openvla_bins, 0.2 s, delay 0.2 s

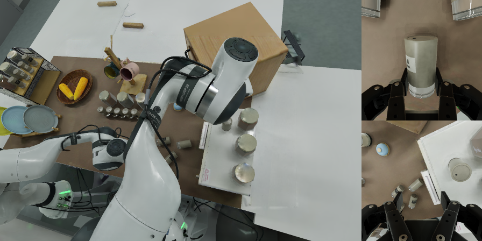R 108 -30 653, -3 32 95, 82 55 -16, 67. L -183 221 944, 16 35 92, 41 83 -39, 40. Camera 936, -17 -35 -92

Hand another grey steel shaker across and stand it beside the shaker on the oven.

103 129 127 130 109 141 196 124 106 90 130 161 139 1
